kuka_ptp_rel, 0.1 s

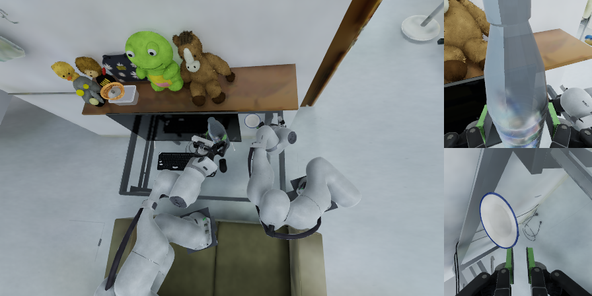R joints -68 -67 108 -152 144 128 2, 472 -220 106, 60 27 -75, -70 -28 -66, 20. L joints -35 -50 -8 -164 14 183 -19, 341 49 564, 74 -57 -35, -61 -79 0, 73. Camera 7 4 1332, 32 5 -94, -29 -95 -15

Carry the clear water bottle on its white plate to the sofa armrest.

R: PTP_REL {A1 0.30, A2 -0.56, A3 0.04, A4 -0.12, A5 0.24, A6 -0.20, A7 0.48}
R: GRIP(19.9)
L: PTP_REL {A1 -0.02, A2 -0.03, A3 0.08, A4 -0.07, A5 0.02, A6 0.06, A7 0.05}
L: GRIP(33.3)
